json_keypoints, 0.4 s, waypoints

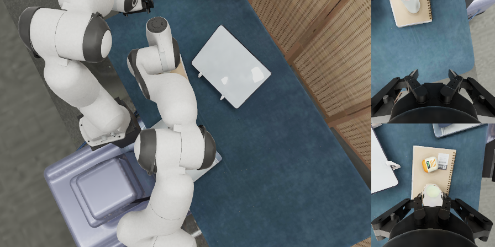R 302 356 78, 0 -4 -100, -100 5 0, 49. L 294 598 129, 0 0 -100, -95 30 0, 85. Camera 157 -130 1369, 8 16 -98, 89 -45 0
{"right": {"points": [302.2, 360.8, 198.4, 336.3, 354.9, 78.4, 267.0, 358.0, 78.6]}, "left": {"points": [293.8, 597.9, 249.4, 243.9, 613.8, 129.3, 344.1, 582.5, 129.5]}}

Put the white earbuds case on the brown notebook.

{"right": {"points": [302.6, 362.5, 192.8, 316.6, 358.1, 72.8, 287.2, 359.5, 72.9]}, "left": {"points": [292.6, 602.2, 249.5, 242.9, 618.1, 129.5, 342.5, 586.4, 129.5]}}
